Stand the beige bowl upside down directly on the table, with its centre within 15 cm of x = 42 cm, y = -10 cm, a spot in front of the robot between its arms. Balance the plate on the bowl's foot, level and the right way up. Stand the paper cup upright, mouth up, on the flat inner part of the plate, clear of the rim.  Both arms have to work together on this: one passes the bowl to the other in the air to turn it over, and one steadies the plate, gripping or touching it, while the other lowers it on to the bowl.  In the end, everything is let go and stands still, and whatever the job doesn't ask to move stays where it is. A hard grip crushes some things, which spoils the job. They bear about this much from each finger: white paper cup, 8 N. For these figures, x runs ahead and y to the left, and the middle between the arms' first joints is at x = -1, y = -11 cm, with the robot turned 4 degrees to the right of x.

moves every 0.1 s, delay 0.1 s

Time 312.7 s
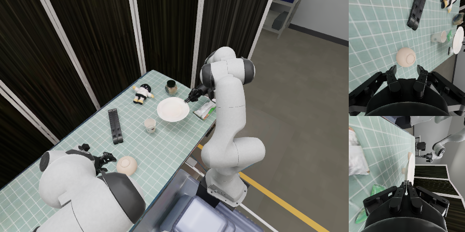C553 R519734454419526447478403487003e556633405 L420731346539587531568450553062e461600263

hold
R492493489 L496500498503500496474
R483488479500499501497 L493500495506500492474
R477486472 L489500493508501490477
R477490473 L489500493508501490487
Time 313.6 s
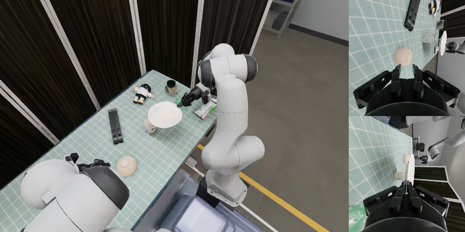C553 R505727435420524445479403487003e551621394 L415731341557569544554428543036e451604267

R478501473 L491499495508501491500
R478501473 L490500495508500491500
R478499473 L490499494508500490500
R478500473501499500497 L490498494508501490500
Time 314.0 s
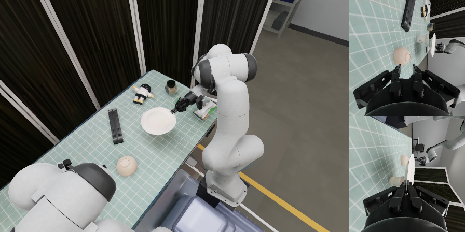C553 R495726424420524445480403487003e548616388 L412731339566555551544417534036e443608269

R477501473 L489499494508501490500
R477500473 L490499494508500491500
R478500473 L490499494508500491500
R478500473500500500497 L490498494508500490500
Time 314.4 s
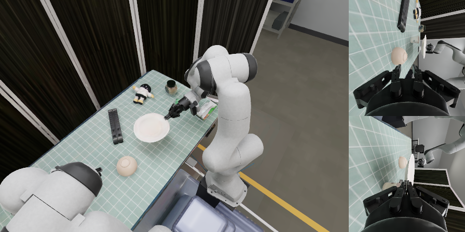C553 R487726414421524444480403487003e546613383 L409731336572542556533409526036e435613271

R477500473 L489498494508501490500
R477500474501499500497 L489499494508501491500
R478500473 L494499497504501495500
R478500473 L497498500
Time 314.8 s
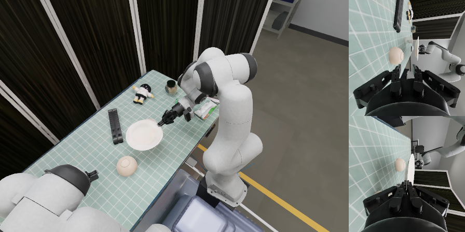C553 R477726401422524443480403486003e544609377 L404731333577526559520403516036e427620273

R478501473 L500497501
R478501473500499500497 L500498500
R477500474
R477500474
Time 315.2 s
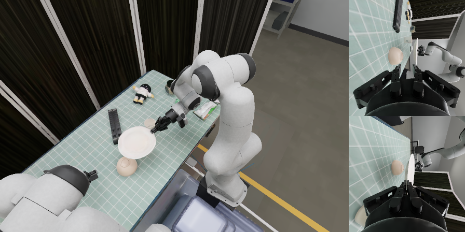C553 R469726391422524442481403486003e542607373 L405730334577526558521404516036e426621273

R478503473
R479506473
R480508477501499500497
R487505487
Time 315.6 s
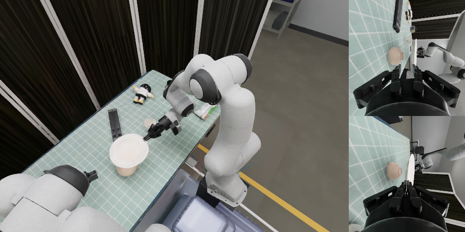C553 R460728379423524441480403486003e539606369 L405730334577526558521404516036e426621273

R490505491
R491506491
R490508487
R490507489
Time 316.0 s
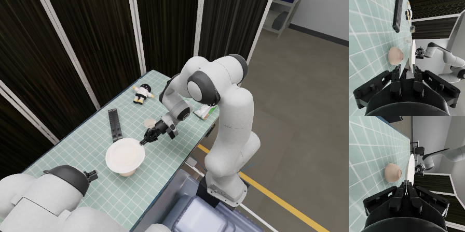C553 R455730373423524441481403486003e536607369 L405730334577526558521403516036e426621273

R493504494
R495504496
R495504495
R495504495
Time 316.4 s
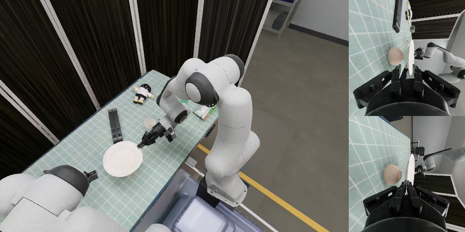C553 R453731371423524441481403486003e534608369 L405730334577526558521403516036e426621273

R495503495
R495504495
R497503497
R499502499
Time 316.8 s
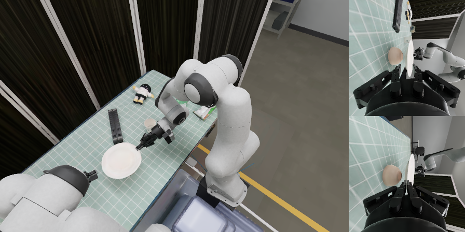C553 R451732369423524441480403486003e533608369 L405730334577526558521403516036e426621273

hold
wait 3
L511505505501499500500
L521509510
L525511515
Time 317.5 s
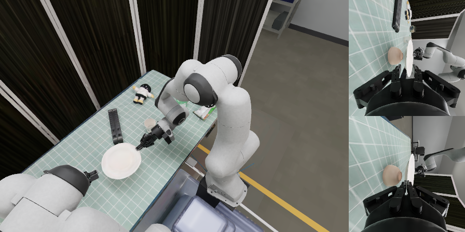C553 R451732369423524441481403485003e533608369 L409732335577525559520403515036e427620273

L520508517
L510503512
L506503506
L502502502500499500464
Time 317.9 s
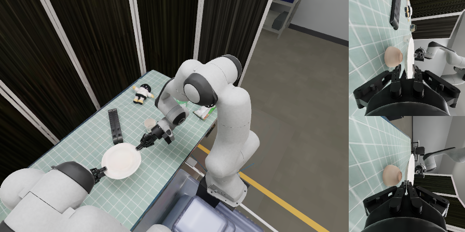C553 R451732369423524441481403485003e533608369 L414734340577525559521403515036e428620275

L500501502500499500464
L500501502500499500467
L500501502500500500477
L500501501500500500487
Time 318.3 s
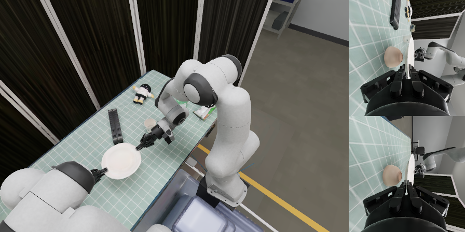C553 R451732369423524441481403485003e533608369 L415734340576525560520403515004e428620275

hold
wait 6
R500507501 L500506502
R500513502 L500512503
R500512502 L500511503
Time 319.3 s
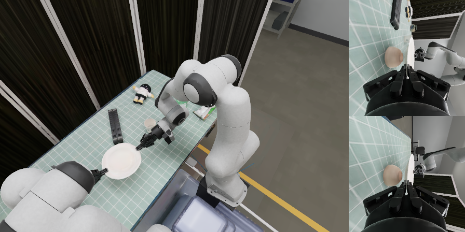C553 R451735370423524441480403485003e532609371 L415736340576525559520403515004e428621276

R500509502 L500508503
R500507501 L500505502
R501509501 L501508502
R501508501 L501507502
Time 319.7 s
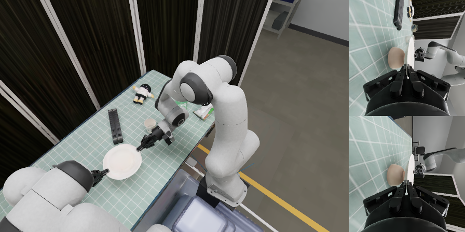C553 R451739370423524441480403485003e530612374 L415740341576525559520403515004e426623277

R500505501 L500505502
R499505500 L500504502
R500508500 L500506501
R500509500 L500507501
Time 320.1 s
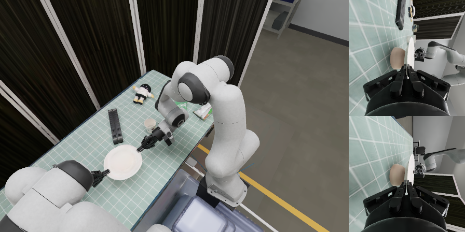C553 R451741371423524441480403485003e529613376 L415742341576525559520403515004e425625278

R500504500 L500503501
R500503500 L501502501
R500503500 L501502501
R500503500 L501502501
R500503500 L501502501
R500503500 L501502501
R500503500 L501502501
R500502500
R500502500500499500527 L501502501499500500526
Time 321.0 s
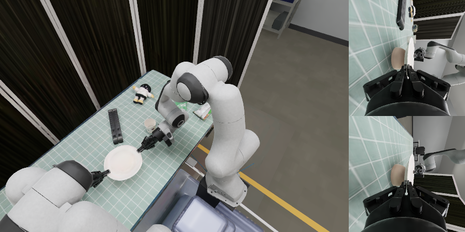C553 R451742371423524441481403486003e528615377 L415743341576525559520403515004e424626279

R500502500500499500527 L501502501499500500526
R500502500500500500525 L501501500500500500525
R501499501500500500516 L499498499500500500515
R501498501500500500507 L498498498500500500506
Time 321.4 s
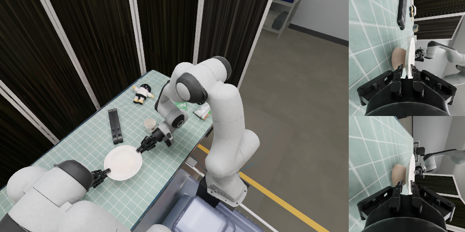C553 R451743371423524441481403486030e527615378 L415744342576525560520403515031e424626279

L500498499
hold
hold
hold
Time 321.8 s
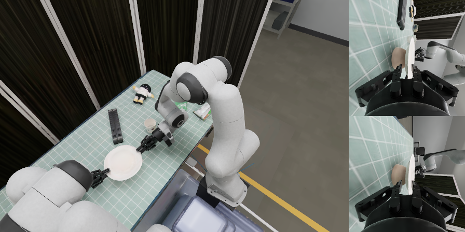C553 R451742371423524440481403486030e529615377 L415743342576525559520403515031e424626278

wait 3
R511496509 L491497493
R523493518 L482495486
R525487523503498499494 L476490481
R519486519506495498494 L477489482
R505484513510491495500 L482482487
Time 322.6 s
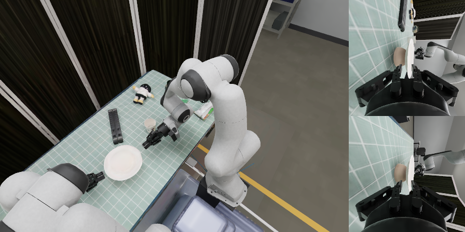C553 R460738379426527439481404481024e533612376 L407740335576526560521403515031e423625275

R500484513512490494500 L483475488
R499489510509493496500 L488477491
R500490510508493496500 L487478489
R502491511509492496500 L487477490
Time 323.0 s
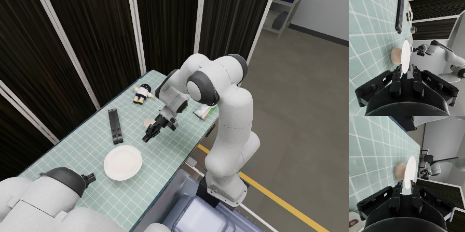C553 R461733383435541436478409465024e537606368 L401731331576526560521403515031e424622271

R499487512509493496500 L487477490
R499485512510492495500 L493487494
R502490515513489494500
R499489522514488493500 L502504502
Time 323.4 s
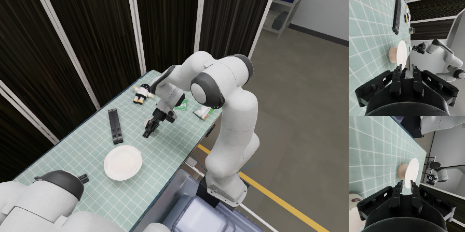C553 R461728390447556436478418447024e539604364 L398725328576525559520403515031e425620269

R499490521514488494500 L499501502
R501499522514488494500
R501502523514489493500
R500504526514489493500
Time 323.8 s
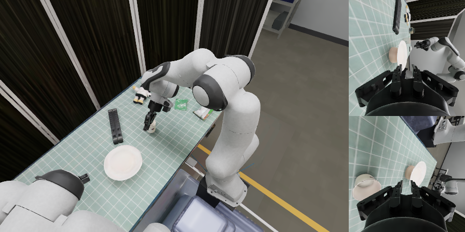C553 R461725398462571440482431430024e539603362 L398725328576526559521403515031e425620269

R499506527514488494500
R500509528514488494500
R499509528514488494500
R499509527514489494500
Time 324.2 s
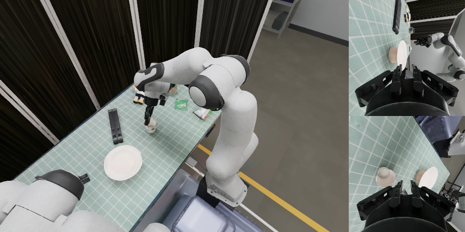C553 R462727411480586454493452413024e536605363 L398725328576525559520403515031e425620269

R499508527514489494500
R499506516508493496500
R499505513507494496500
R500505515508493497500
